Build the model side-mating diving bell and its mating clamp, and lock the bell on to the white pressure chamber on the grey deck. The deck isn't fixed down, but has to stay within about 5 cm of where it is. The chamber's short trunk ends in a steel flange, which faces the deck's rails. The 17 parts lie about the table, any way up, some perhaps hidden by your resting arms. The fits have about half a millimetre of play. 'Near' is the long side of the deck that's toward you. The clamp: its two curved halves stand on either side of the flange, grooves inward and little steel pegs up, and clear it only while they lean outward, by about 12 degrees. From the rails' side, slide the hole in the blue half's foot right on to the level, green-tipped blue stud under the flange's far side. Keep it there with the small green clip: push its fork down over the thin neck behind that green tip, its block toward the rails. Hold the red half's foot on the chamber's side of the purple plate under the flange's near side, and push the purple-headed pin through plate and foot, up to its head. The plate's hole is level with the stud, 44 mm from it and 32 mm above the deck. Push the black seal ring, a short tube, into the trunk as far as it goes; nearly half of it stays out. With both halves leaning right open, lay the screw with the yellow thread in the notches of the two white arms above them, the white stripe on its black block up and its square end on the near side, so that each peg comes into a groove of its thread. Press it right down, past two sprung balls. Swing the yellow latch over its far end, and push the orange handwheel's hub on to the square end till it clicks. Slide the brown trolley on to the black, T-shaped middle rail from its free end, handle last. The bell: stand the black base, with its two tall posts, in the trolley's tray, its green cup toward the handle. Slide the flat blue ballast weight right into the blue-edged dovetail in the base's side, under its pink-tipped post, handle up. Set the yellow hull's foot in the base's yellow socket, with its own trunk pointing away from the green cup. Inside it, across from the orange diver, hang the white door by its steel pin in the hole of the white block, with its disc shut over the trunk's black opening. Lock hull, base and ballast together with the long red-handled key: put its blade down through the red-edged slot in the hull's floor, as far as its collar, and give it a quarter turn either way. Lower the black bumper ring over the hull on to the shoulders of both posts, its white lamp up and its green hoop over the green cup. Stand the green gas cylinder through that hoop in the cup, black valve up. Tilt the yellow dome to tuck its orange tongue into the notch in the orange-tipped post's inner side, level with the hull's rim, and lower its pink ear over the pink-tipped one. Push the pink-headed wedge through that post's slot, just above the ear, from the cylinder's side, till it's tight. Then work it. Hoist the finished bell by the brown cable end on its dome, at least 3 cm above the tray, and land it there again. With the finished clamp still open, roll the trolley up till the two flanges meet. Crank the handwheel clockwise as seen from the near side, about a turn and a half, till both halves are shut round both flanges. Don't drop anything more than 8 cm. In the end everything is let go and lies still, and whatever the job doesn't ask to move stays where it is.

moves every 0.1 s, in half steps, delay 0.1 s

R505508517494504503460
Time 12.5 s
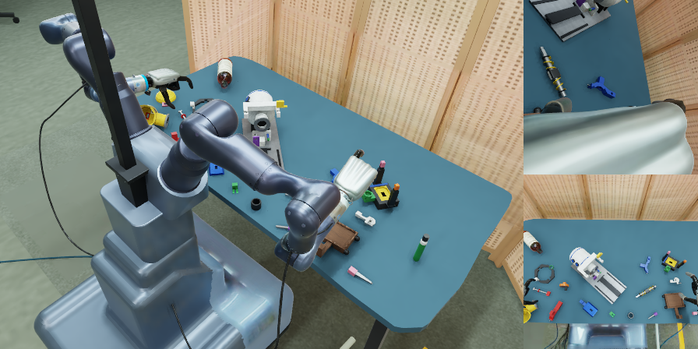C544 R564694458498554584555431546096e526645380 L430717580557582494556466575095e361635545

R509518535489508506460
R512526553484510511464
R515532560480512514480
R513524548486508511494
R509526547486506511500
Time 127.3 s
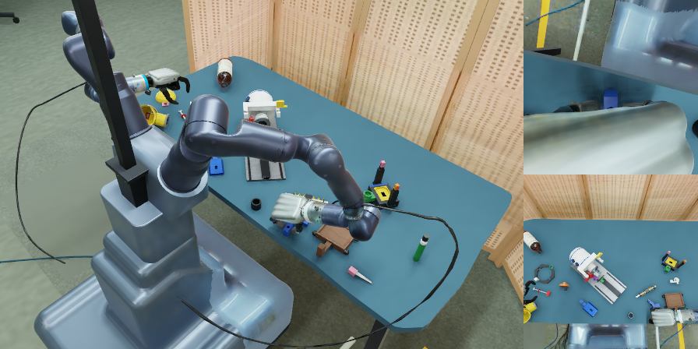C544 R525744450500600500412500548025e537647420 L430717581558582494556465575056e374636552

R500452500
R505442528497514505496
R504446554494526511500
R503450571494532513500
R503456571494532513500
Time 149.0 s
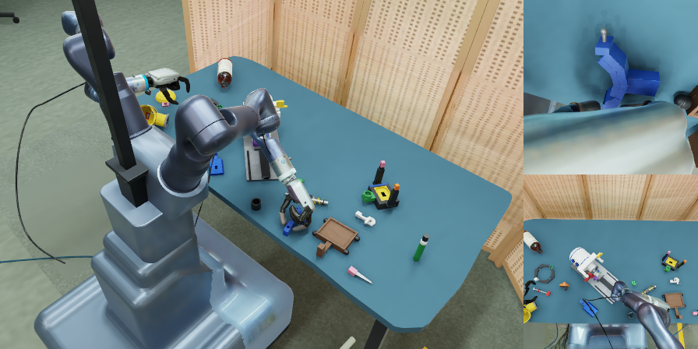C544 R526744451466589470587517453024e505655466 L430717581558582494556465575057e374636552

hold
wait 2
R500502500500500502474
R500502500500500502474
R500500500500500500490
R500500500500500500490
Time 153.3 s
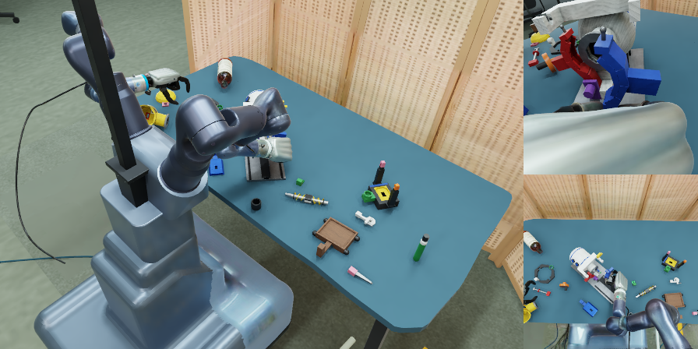C544 R513735534471540587595517524015e510654463 L430717581558582494556465575057e374636552

R495506515
R496504513
R496504513
R495504515
R495504515
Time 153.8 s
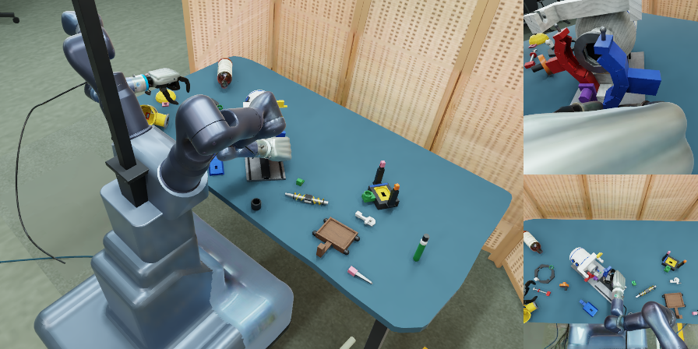C544 R512736537470539587595517525015e508656464 L430717581558582494556465575057e374636552

R495504515
R494502511
R495500505
R496500503
hold
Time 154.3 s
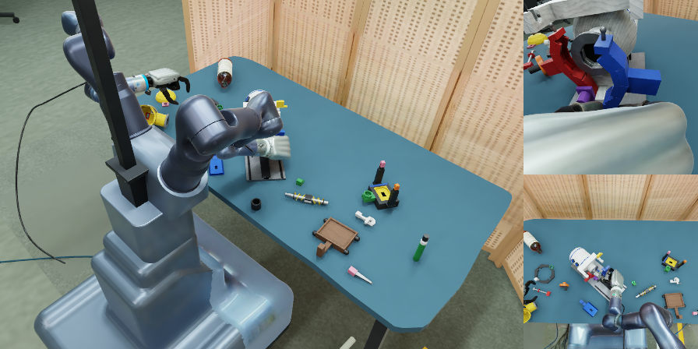C544 R512737539470539587595517525015e506656464 L430717581558582494556465575057e374636552

hold
hold
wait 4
R501498506500500502490
R500496512
R500496510
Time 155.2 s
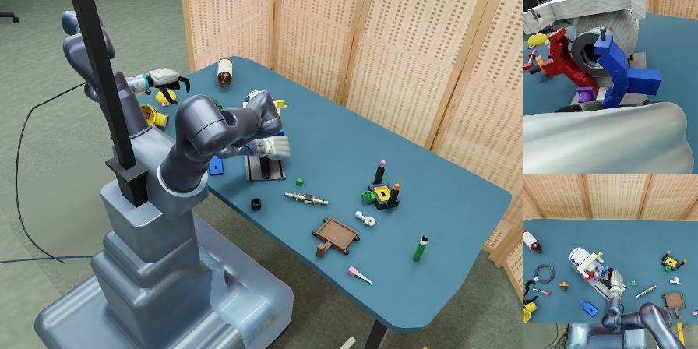C544 R511737540469539587595518526015e506656465 L430717581558582494556465575057e374636552

R501498506
R501500504
R499500506
R497500507
R497498507
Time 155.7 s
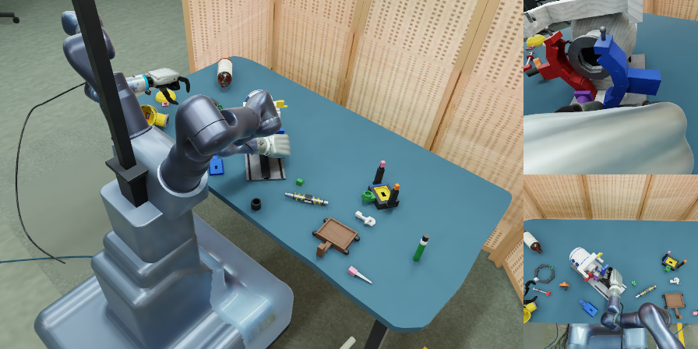C544 R512737541470539587595517525015e505656465 L430717581558582494556465575057e374636552

R497498507e496488509
R498498509e496488509
R498498509
R498498509
R499498508
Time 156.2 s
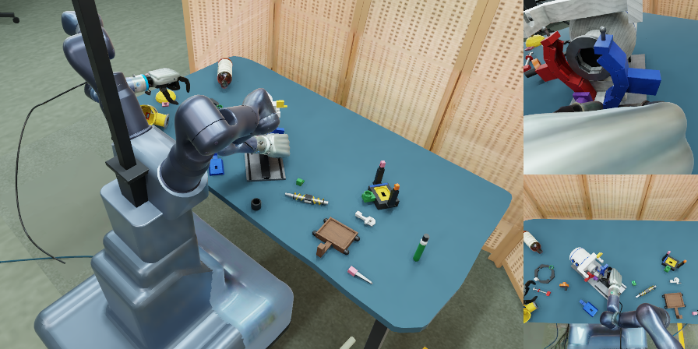C544 R512737542470539587595518525015e504655466 L430717581558582494556465575057e374636552

R499500508
R499500508
R499500508
R499500506
R499500504
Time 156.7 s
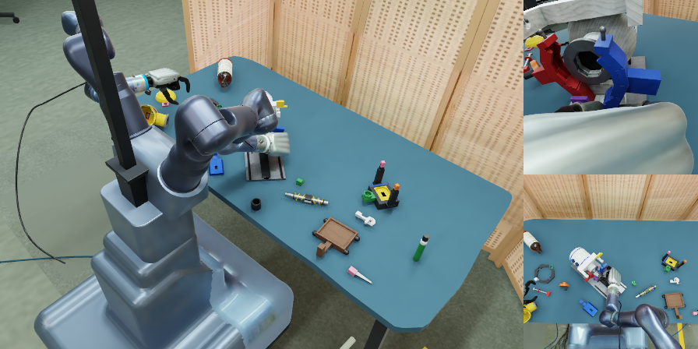C544 R511737544469539587595517526015e503656467 L430717581558582494556465575057e374636552

R499500504e495490507
R499500506e496490509
R499500506
R499500508
R498500513
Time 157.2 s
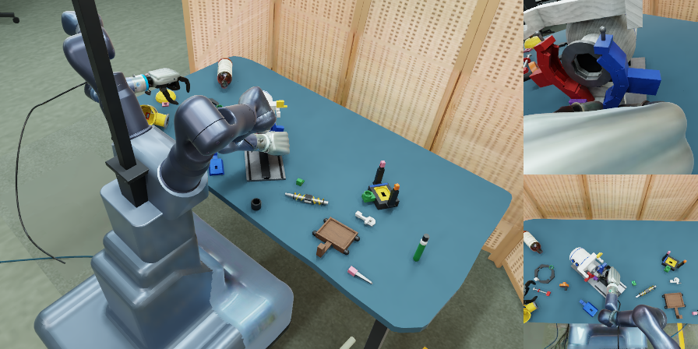C544 R511737546470539587595518525015e502655468 L430717581558582494556465575057e374636552

R499500508
R499500508
R498502513
R500500512
R500500500
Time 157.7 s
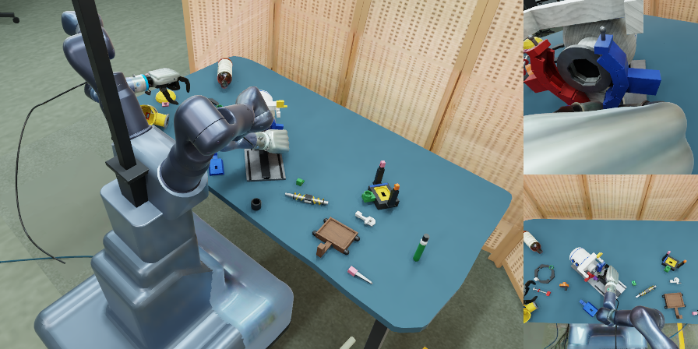C544 R511737549469539587595517526015e500655468 L430717581558582494556465575057e374636552

R500500500
hold
hold
hold
hold
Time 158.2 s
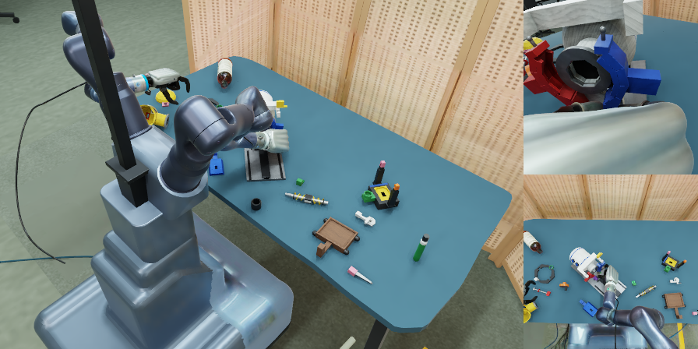C544 R511737549469539587595517526015e500655468 L430717581558582494556465575057e374636552

R500500502
R501500504
R499500504
R499500504
R499500506
R499500506
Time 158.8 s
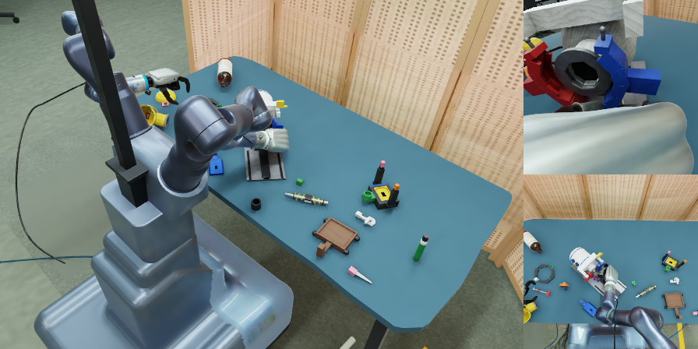C544 R511737550470539587595517525015e499656469 L430717581558582494556465575057e374636552

R499500506
R500500500
R500500500
hold
hold
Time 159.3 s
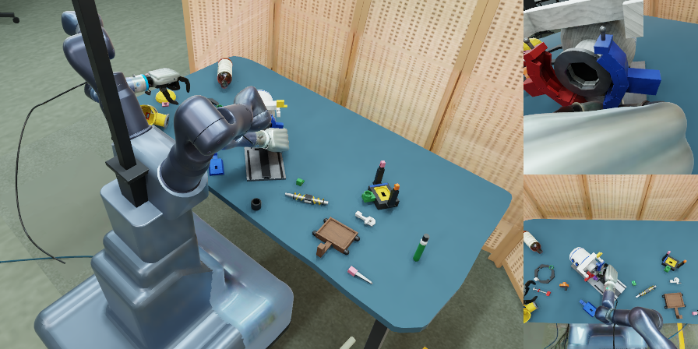C544 R511737550470539587595517525015e499656469 L430717581558582494556465575057e374636552

hold
R500500500500500500519
R500500500500500500519
R500500500500500500510
R500500500500500500505
hold
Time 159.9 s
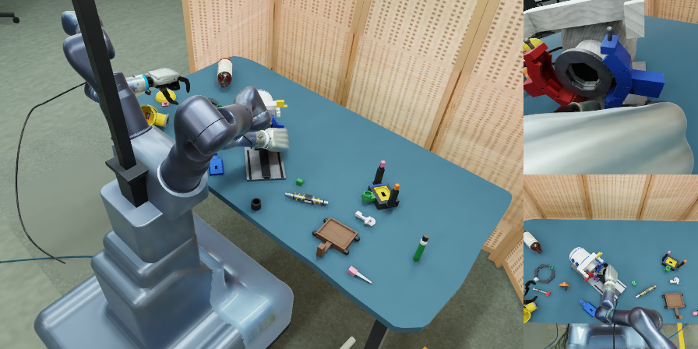C544 R511737550470539587595518526024e499656469 L430717581558582494556465575057e374636552

hold
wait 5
R503500475
R505500452
R516502444497492493505
R523498447497482486505
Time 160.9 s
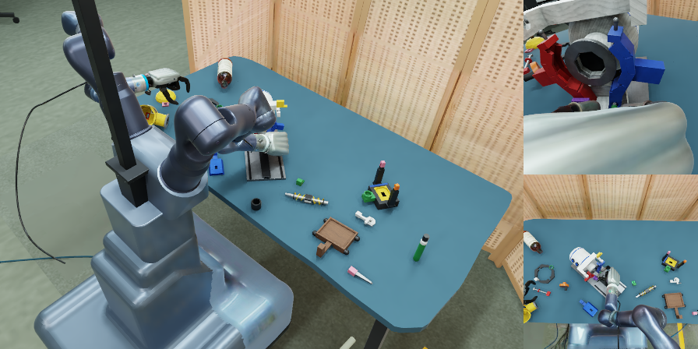C544 R511737544468539587595517527025e503655467 L430717581558582494556465575057e374636552

R530498462497474482500
R529500478496468478500
R526498487496468478500
R522502488494468481500
R522502490494468481500
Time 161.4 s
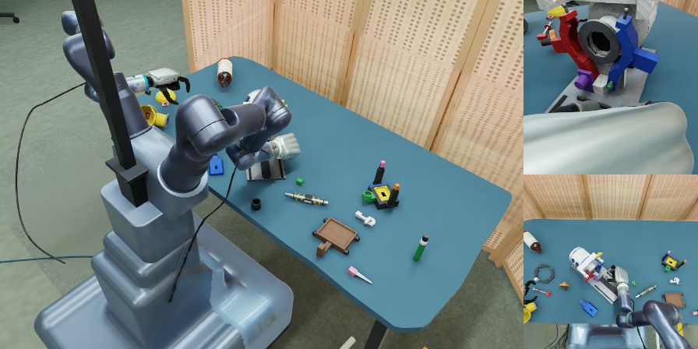C544 R517737537456548576587503549026e512651464 L430717581558582494556465575057e374636552

R522500490494468479500
R522500488496468478500
R524500489496468478500
R522502486496468476500
R520500486496468476500
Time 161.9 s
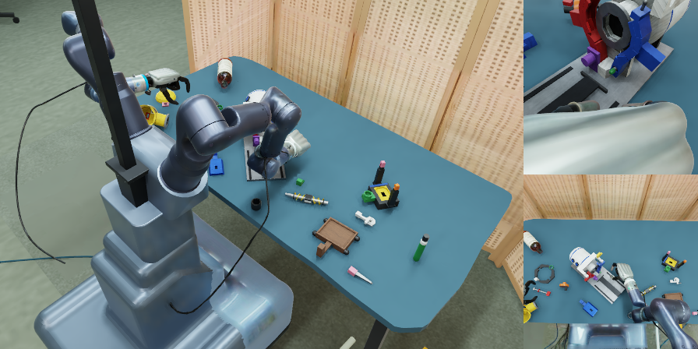C544 R524737534446562557566489574026e517648461 L430717581558582494556465575057e374636552

R517500485497470474500
R517498485497472474500
R515498481497472474500e517498485
R515498481499472474500e517500483
R514498479499472474500
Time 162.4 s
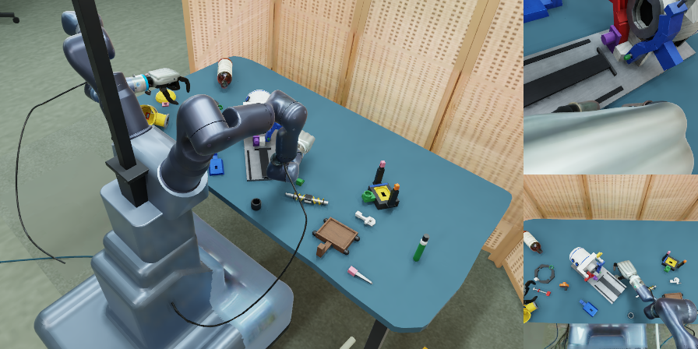C544 R528736530449575542541478588026e520647458 L430717581558582494556465575057e374636552

R512498479499472472500
R512496479499474472500
R510498478499474472500
R510498478501474471500
R508498478501474471500
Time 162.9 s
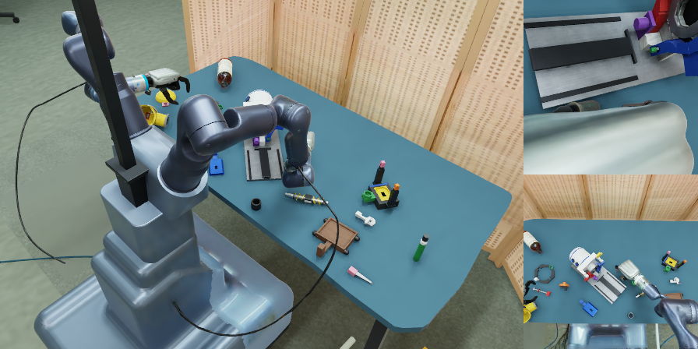C544 R530736525460586531515473595026e522647456 L430717581558582494556465575057e374636552

R506498477501474471500
R506496477501476471500
R507496474501476471500
R505496475501476473500
R505498475503474471500
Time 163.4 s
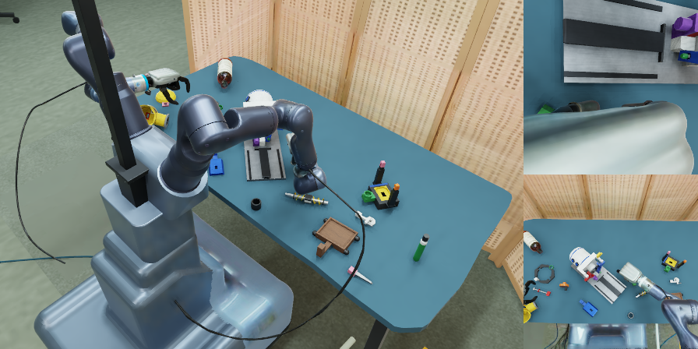C544 R532735519478594525486472595026e523648455 L430717581558582494556465575057e374636552

R503496475503474471500
R503498473501476473500
R503498473503476473500
R503498473503476471500
R499498474503476473500
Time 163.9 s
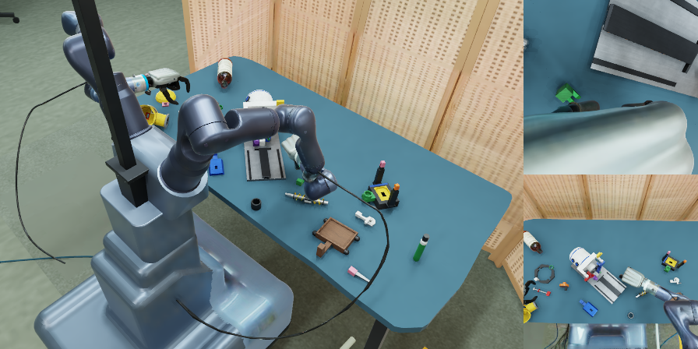C544 R533734512500597525455478587026e524648453 L430717581558582494556465575057e374636552

R499496472503476473500
R501498471503474473500
R498498470503476473500
R498498470503476471500
R494498469503476473500
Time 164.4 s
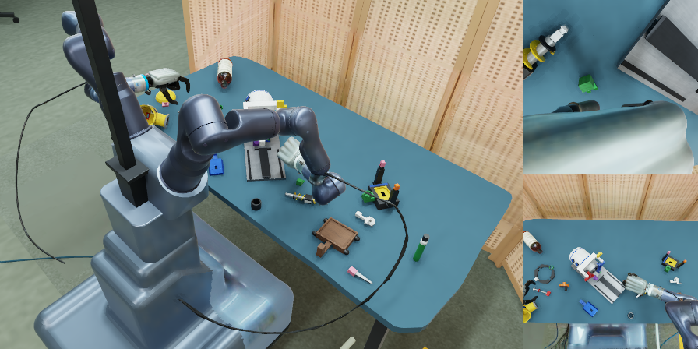C544 R533734505520593530433490573026e525648452 L430717581558582494556465575057e374636552

R495498472503474473500e508496490
R495500471503476475500e508496490
R498500470503476475500
R496502468503476475500
R497502472503476473500
